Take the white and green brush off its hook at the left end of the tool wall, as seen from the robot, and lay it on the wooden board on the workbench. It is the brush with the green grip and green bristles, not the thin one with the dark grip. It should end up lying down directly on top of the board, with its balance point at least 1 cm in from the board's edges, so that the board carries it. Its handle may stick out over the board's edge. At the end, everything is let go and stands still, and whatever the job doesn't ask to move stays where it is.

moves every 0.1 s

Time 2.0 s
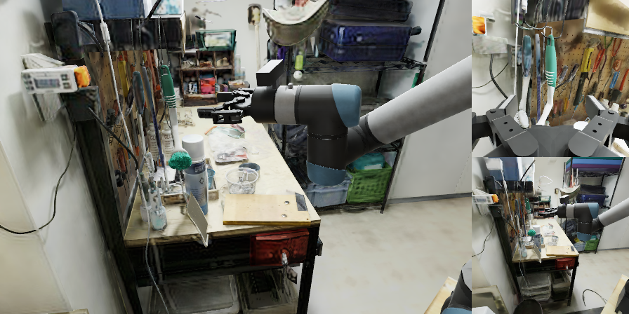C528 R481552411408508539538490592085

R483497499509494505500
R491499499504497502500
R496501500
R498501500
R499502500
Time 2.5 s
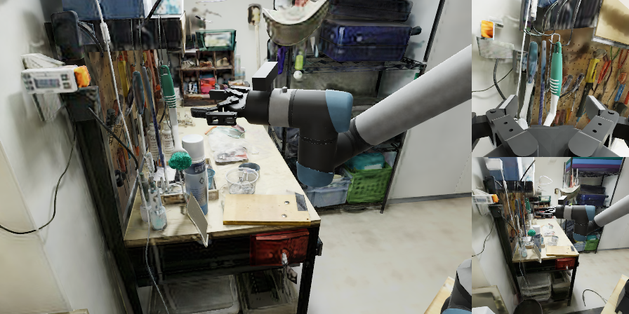C528 R478551411407503536535486592085

R499502500
hold
hold
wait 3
R496499502500500500465
R493499504500500500465
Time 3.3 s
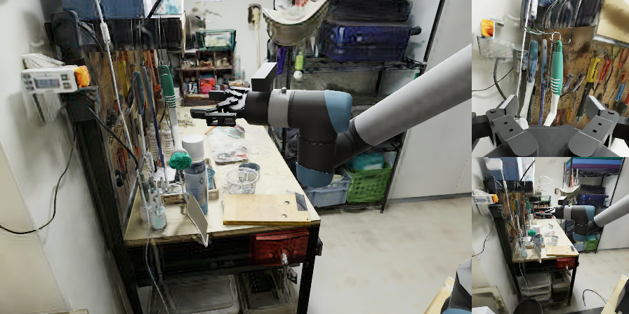C528 R478552411407503536535486593085

R482497511499500501465
R473495516
R466495520499500501476
R462495521499500501490
R461497520
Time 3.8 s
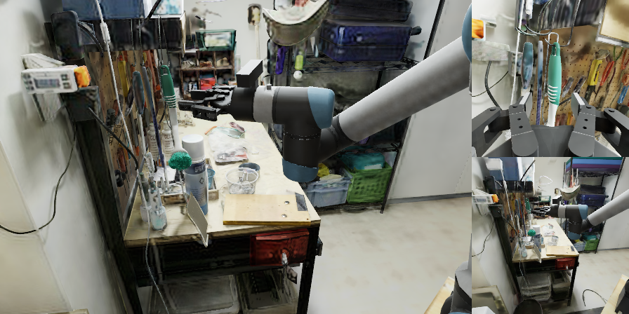C528 R470550415407502536535487593050

R461498519
R466499515
R472500512
R480500508500500500460
R487500505500500500460
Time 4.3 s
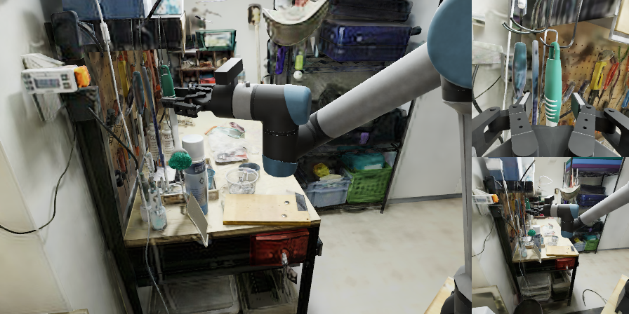C528 R460550419407502535535487593050

R493500503500500500460
R497500502
R499500502499500500461
R499501501499500500475
R500501501499500500481
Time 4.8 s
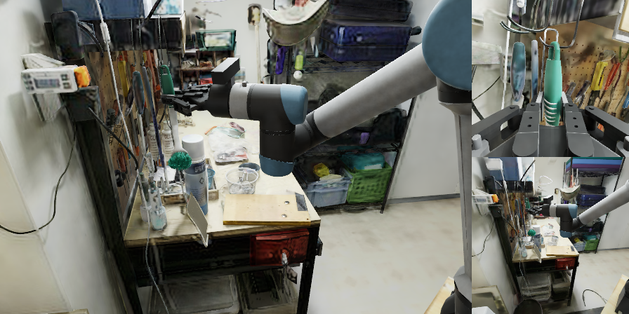C528 R459550420407502535535487593019

R500501501500500500481
R501500500499500499481
R502499500
R503496499499500497490
R503494498498500496490
R503494498499500497490
R503495499
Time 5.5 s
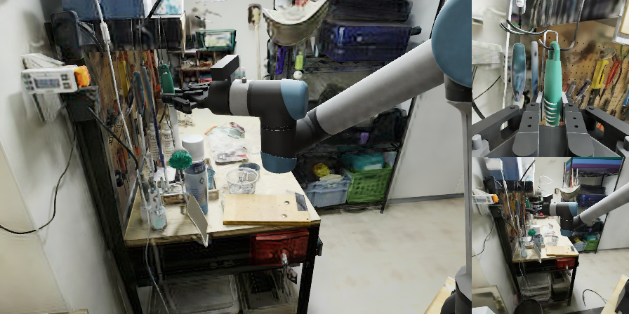C528 R459549420407505535534488593019

R503496499
R502497499
R502497499
R502498500
R502498500
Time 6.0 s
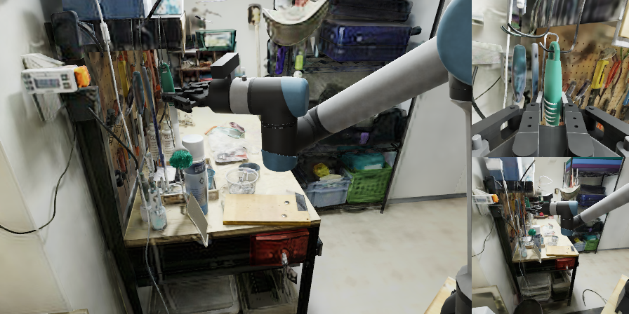C528 R460549419407506535534487593019

R502499500
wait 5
R498498498
R498497495
R496496490
R494496486
R492496482
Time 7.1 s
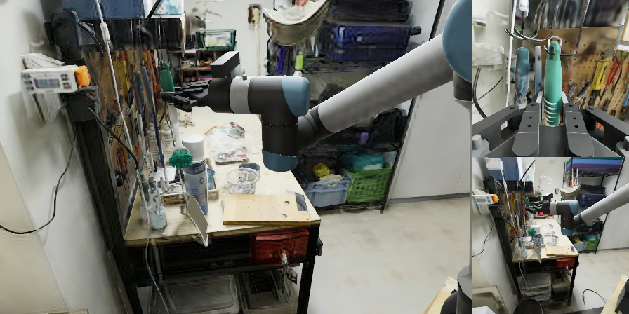C528 R459548418407506535535487593019

R492497480
R493500481
R494502483
R499506486
R503509488
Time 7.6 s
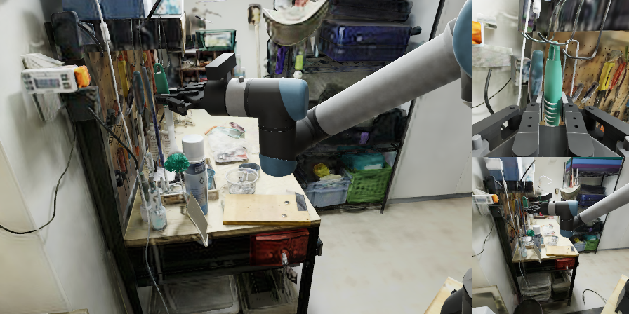C528 R458548413407506535535487593019

R515509488499500499490
R524508487499500498490
R541510486498499494490
R555513485498498490490
R561525495496496479490
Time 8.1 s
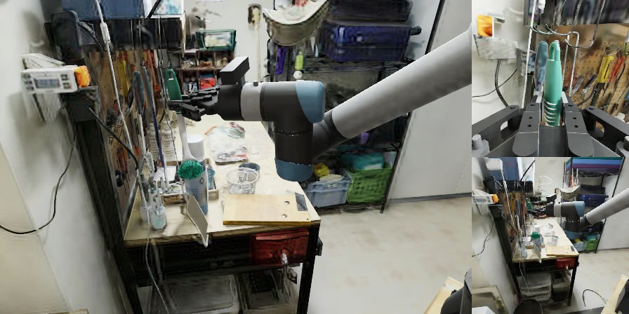C528 R467551409407511535533487593019

R563537505494494469490
R559549518492492460490
R555557526490491454490
R552563532489490450490
R550567535489489448490
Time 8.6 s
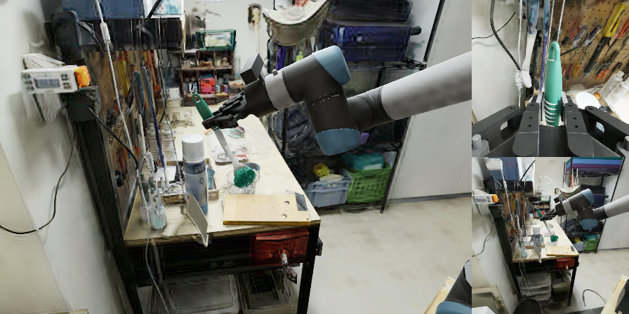C528 R483566415417550526520483596019

R547572539489489447490
R545577542489488447490
R541584545489489447490
R538590547489489448490
R534595548489489449490
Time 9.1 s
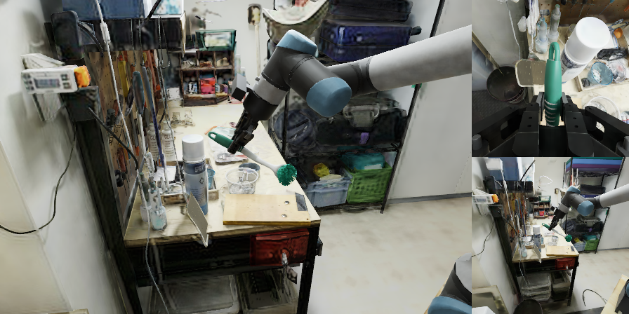C528 R496590429454588511501488599019

R531598548489490451490
R525598541491491459490
R519596533493493467490
R513594522495495478490
R508592514497496486490
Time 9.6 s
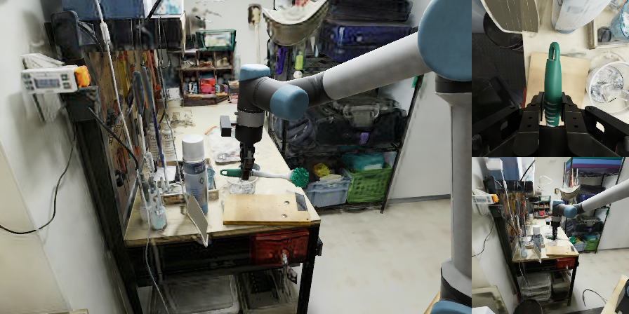C528 R504619440492600501491498600019

R504581507498498492490
R502572503499499496490
R500556500
R500544499
R500530498
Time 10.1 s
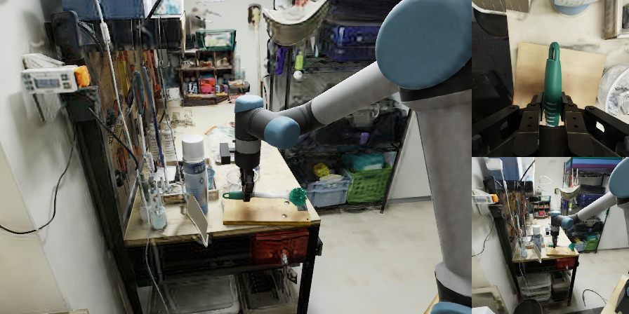C528 R504638442496600500489500599019

R500520498
R500512498
R500508498
R499505499
R499504499
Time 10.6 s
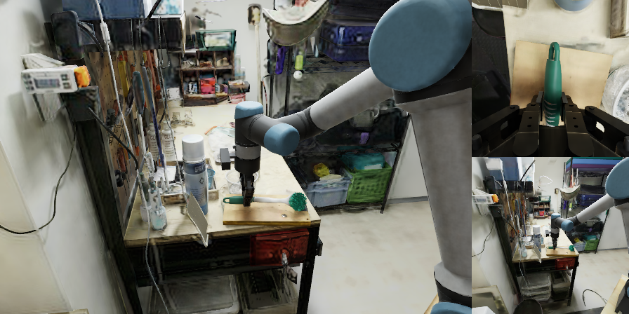C528 R504641442497600500489500599019

R499502499
hold
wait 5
R500501501
R500503501
R501506500
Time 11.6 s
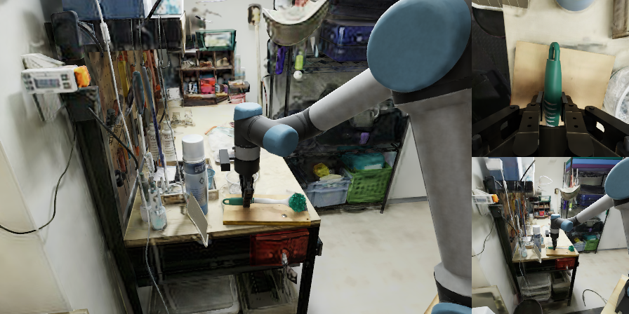C528 R504642442497600500489500599019

R501508500
R501508500
R501508500
R501506500500500500525
R501505499500500500525
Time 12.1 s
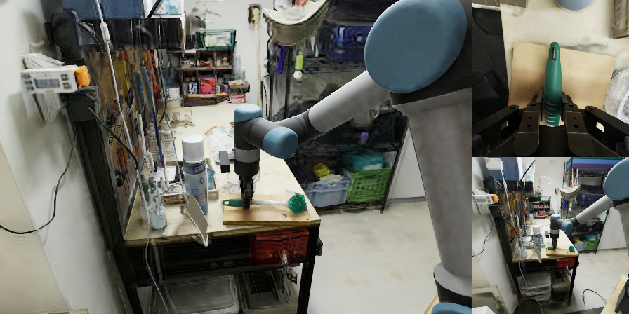C528 R504644442497600500489500599019

R501503499500500500525
R501502499500500500525
R501493499500500500521
R501484499499500500506
R501464500
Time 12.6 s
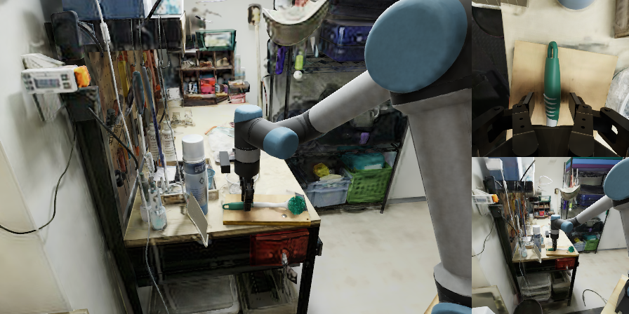C528 R504643441497600500489500599044

R501446500
R500432501
R500424501
R499431501
R500440501
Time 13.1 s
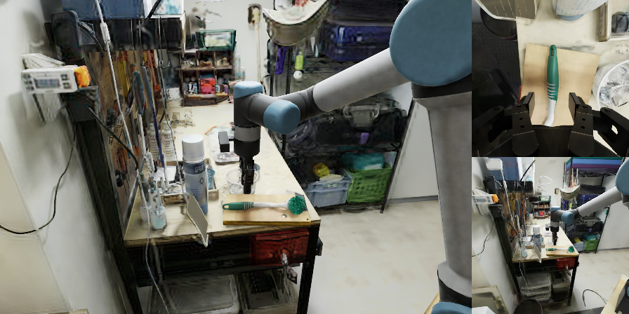C528 R504626441497600499489501599044

R500457501
R500471501
R500482501
R499489501
R499493501
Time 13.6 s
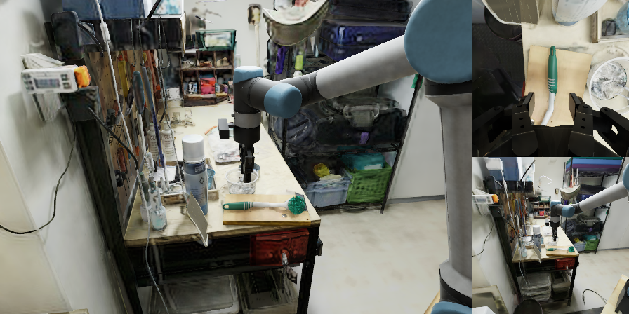C528 R504617441497600499489501599044

R499496501
hold
hold
R500503500
R500503500
R500503500
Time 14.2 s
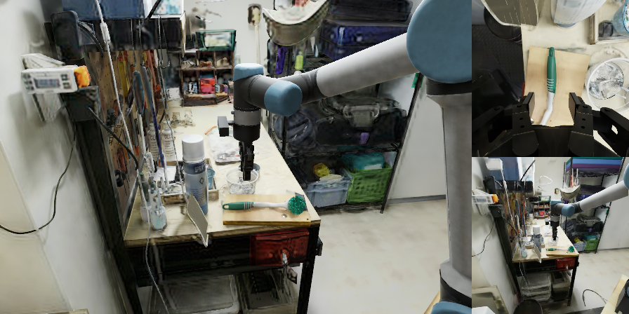C528 R504616442497600499489500599044

R501503500
R501503499
R501503499
R501503499
R500502500
hold
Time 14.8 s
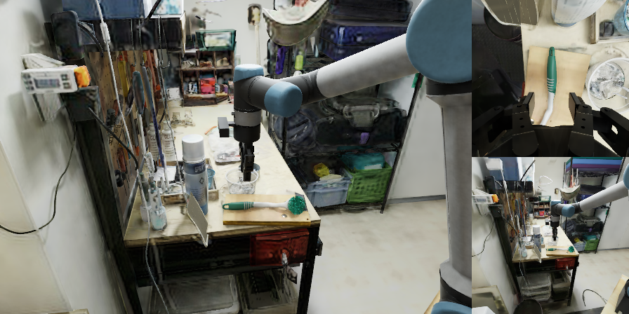C528 R504617442497600499489500599044

hold
hold
hold
hold
hold
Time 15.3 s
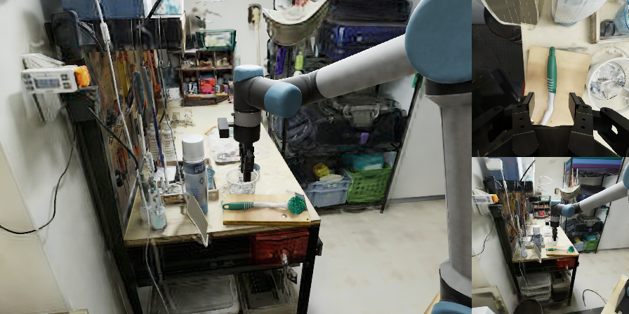C528 R504617442497600499489501599044

hold
hold
hold
hold
hold
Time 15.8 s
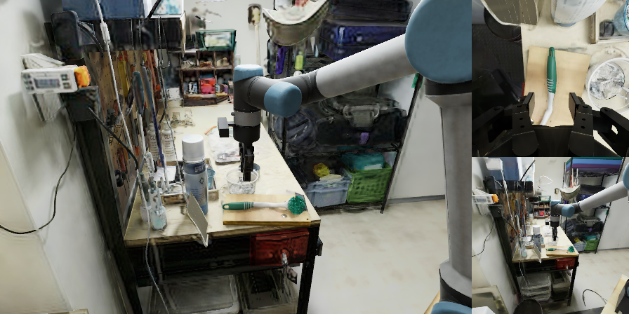C528 R504617442497600499489501599044

hold
hold
hold
hold
hold
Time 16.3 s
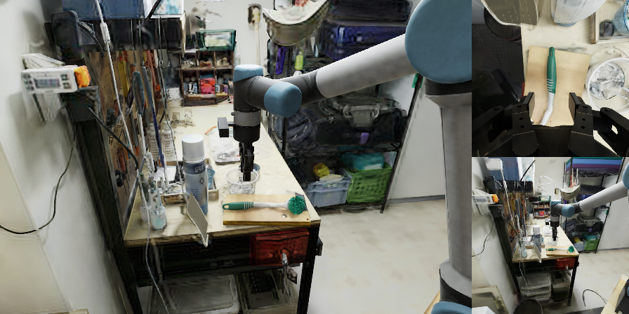C528 R504617442497600499489501599044

done
